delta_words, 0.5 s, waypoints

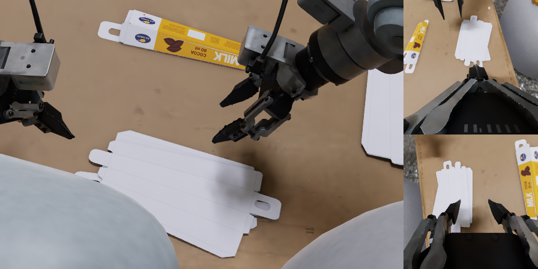R 173 776 481, -52 85 -3, 22 17 96, 62. L -21 758 429, 65 76 -8, -12 0 -99, 0. Camera 844, 16 85 50, 98 -18 0

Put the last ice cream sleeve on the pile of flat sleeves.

R right 1 away 62 tipaway 3 ccw 1 tipright 1 open 7 L left 18 up 1 away 3 tipright 1
